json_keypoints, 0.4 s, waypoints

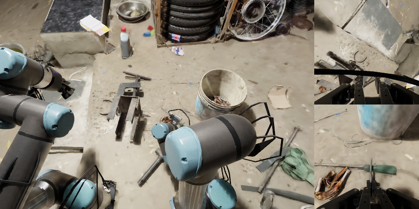R 377 -150 24, 41 -38 -83, -68 -73 0, 7. L 377 342 437, 49 -1 -87, 70 60 39, 30. Camera -88 -15 989, 56 -1 -83, -1 -100 1
{"right": {"points": [327.8, -104.3, 123.8, 386.0, -139.8, 24.1, 367.7, -159.6, 24.1]}, "left": {"points": [317.8, 343.1, 541.1, 394.3, 357.0, 446.4, 359.7, 326.9, 427.0]}}

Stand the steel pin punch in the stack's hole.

{"right": {"points": [327.7, -104.3, 152.8, 383.7, -142.3, 53.2, 369.9, -157.2, 53.2]}, "left": {"points": [317.8, 343.0, 541.2, 394.2, 356.8, 446.4, 359.8, 326.9, 427.2]}}
